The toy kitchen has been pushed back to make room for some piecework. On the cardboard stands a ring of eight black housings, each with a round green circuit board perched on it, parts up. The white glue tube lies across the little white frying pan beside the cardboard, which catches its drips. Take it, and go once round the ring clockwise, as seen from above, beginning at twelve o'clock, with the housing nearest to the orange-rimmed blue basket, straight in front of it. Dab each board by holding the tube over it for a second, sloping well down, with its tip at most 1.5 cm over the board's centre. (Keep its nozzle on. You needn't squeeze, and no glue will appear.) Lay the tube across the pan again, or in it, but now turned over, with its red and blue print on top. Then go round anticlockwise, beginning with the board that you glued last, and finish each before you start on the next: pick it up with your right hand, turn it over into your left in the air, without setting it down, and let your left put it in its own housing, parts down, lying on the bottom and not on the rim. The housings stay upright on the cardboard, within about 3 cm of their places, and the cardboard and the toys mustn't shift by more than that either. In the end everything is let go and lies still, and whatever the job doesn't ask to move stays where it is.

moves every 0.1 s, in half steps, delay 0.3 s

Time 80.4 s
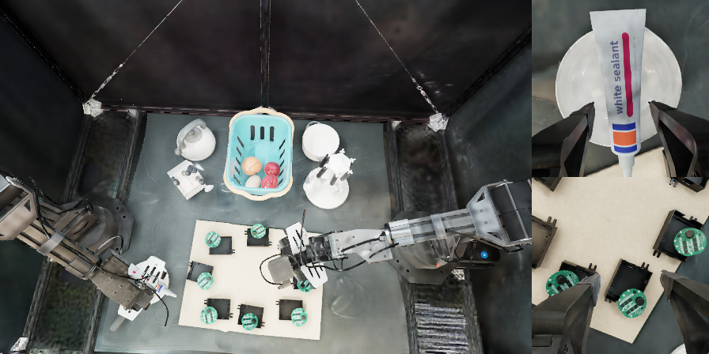C570 R516714270458591496457484589056 L427734255486598513544495590050

L504476495
L517452490497496497508
L528432486496492494508
L522448490496494494500
L534454489495488491500
L550452485493480486500
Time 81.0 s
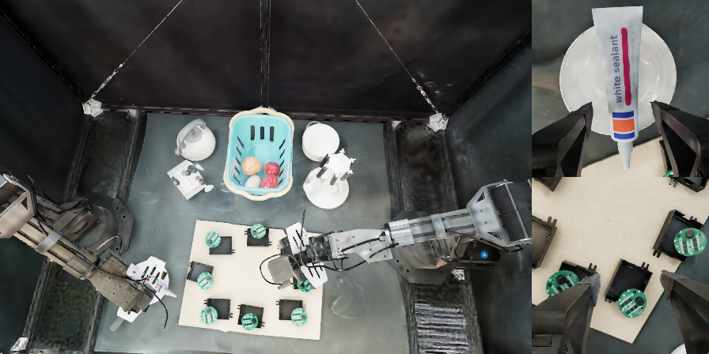C570 R516714270458591496457484589056 L429729254486598513544495590055

L553454484491480485500
L558454482489478484500
L564452480488476482500
L564452480487476481500
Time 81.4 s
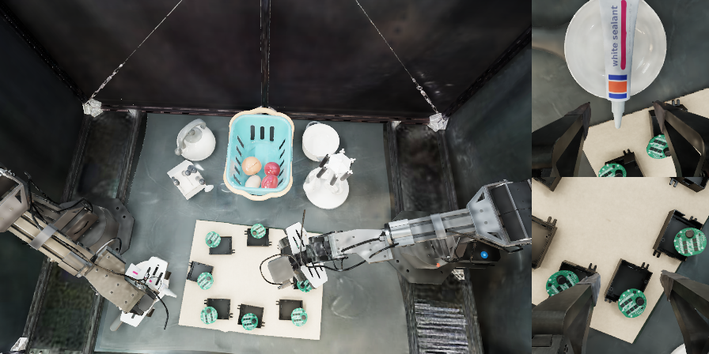C570 R516714270458591496457484589056 L435721252490599509536495593057

L564450478487478481500
L569448478486478478500
L567450477487478479500
L569450478485476480500
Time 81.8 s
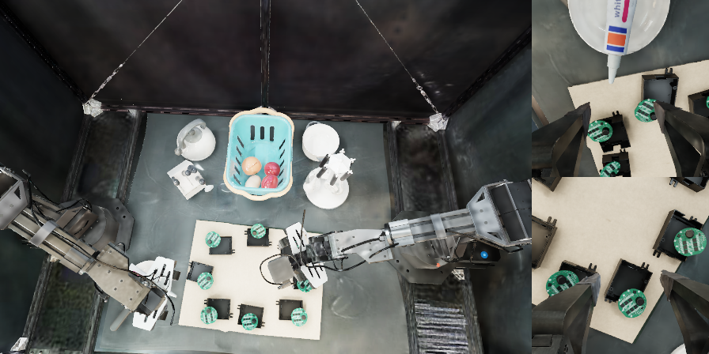C570 R516714270458591496457484589056 L446714250499600503524498597057

L571450479485476480500
L568454480485478480500
L569454478485478480500
L571454479485478480500
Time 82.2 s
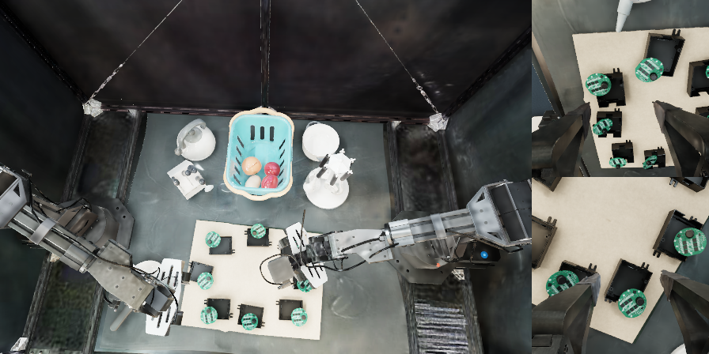C570 R516714270458591496457484589056 L458705246511599495510503599057

L566454479484480482500
R488500503499500497500 L569450478483480479500
R477502507500502496500 L572450477481478478500
R472504509501504494500 L567452477482480481500
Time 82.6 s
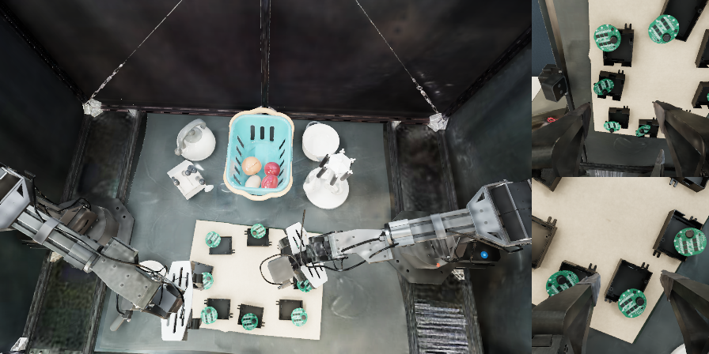C570 R516714270458591496457484589056 L470698243523597489499511599057

R452506518500506491500 L564454480482482481500
R435508523501508487500 L564452480480482480500
R426508528500510485500 L564452480480480480500
R424510527500508485500 L563452482480482480500
